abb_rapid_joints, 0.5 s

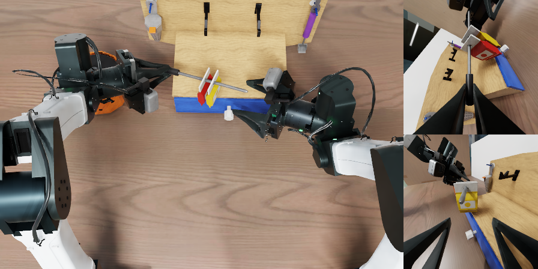R joints 12 108 40 48 -53 -13, 380 -37 135, 40 89 -20, 91 -42 -4, 70. L joints 3 113 61 11 68 101, 434 126 150, 35 -90 -24, -52 3 -85, 13. Camera 11 34 915, 35 2 -94, 1 -100 -2
T_ROB_R: MoveAbsJ [12.3,107.7,39.9,48.4,-52.8,-13.1], vmax, fine, tool0;
T_ROB_R: g_MoveTo 69.7;
T_ROB_L: MoveAbsJ [2.9,113.3,60.9,10.8,67.9,101.0], vmax, fine, tool0;
T_ROB_L: g_MoveTo 12.7;

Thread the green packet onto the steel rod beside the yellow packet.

T_ROB_R: MoveAbsJ [-0.4,88.2,33.2,18.1,-55.6,-26.8], vmax, fine, tool0;
T_ROB_R: g_MoveTo 69.5;
T_ROB_L: MoveAbsJ [2.9,113.4,60.9,10.8,67.9,101.0], vmax, fine, tool0;
T_ROB_L: g_MoveTo 0.0;
